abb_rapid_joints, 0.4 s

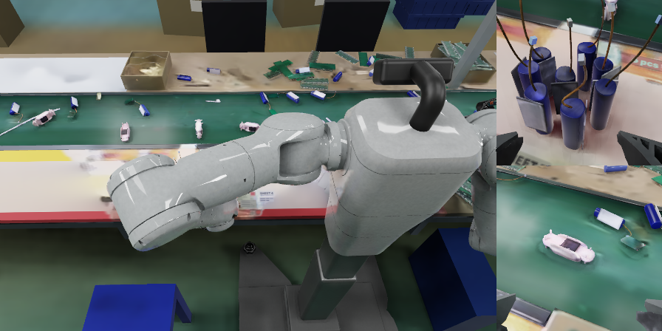R joints -110 -67 139 -113 -2 37 69, 365 -416 148, 77 28 -57, 36 -93 2, 79. L joints 27 41 46 -136 -68 -26 25, 177 433 85, 75 27 -60, 35 -94 2, 59. Camera -407 294 886, 63 -1 -78, -1 -100 0
T_ROB_R: MoveAbsJ [-109.7,-67.4,138.5,-113.4,-2.3,37.1,69.1], vmax, fine, tool0;
T_ROB_R: g_MoveTo 78.8;
T_ROB_L: MoveAbsJ [27.0,41.3,46.2,-136.3,-67.7,-26.1,25.4], vmax, fine, tool0;
T_ROB_L: g_MoveTo 58.9;

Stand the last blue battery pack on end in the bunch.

T_ROB_L: MoveAbsJ [38.3,53.0,36.7,-139.1,-71.0,-22.2,10.2], vmax, fine, tool0;
T_ROB_L: g_MoveTo 59.0;
